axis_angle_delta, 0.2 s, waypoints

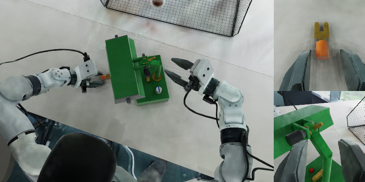R 358 -82 228, 25 96 -15, 97 -25 1, 35. L 321 143 13, 43 -63 -65, -82 -57 1, 32. Camera 83 -81 889, 26 10 -96, 33 -95 -1

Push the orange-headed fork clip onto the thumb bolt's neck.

right position: 0.0 0.0 0.0; rotation: 0.06 -0.94 0.33 0.1; gripper: 3.5
left position: 0.6 -0.1 -0.3; rotation: 0.44 -0.67 0.60 0.6; gripper: 3.1
